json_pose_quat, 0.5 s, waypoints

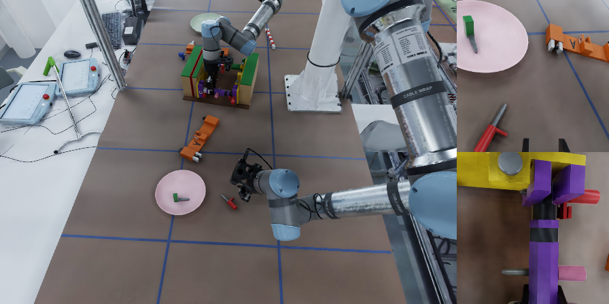R 500 62 64, -2 21 -98, 18 96 20, 31. L 348 596 107, 35 -45 -82, -34 -88 34, 36. Camera 377 1112 1026, 3 -58 -82, -100 -4 0
{"right": {"position": [0.500, 0.062, 0.064], "rotation": [0.019, -0.087, -0.991, -0.104], "gripper": 0.031}, "left": {"position": [0.348, 0.596, 0.107], "rotation": [0.208, 0.945, -0.134, 0.214], "gripper": 0.036}}

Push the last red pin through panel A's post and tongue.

{"right": {"rotation": [0.018, -0.087, -0.991, -0.104], "gripper": 0.000}, "left": {"position": [0.345, 0.688, 0.067], "rotation": [0.141, 0.859, -0.364, 0.332]}}
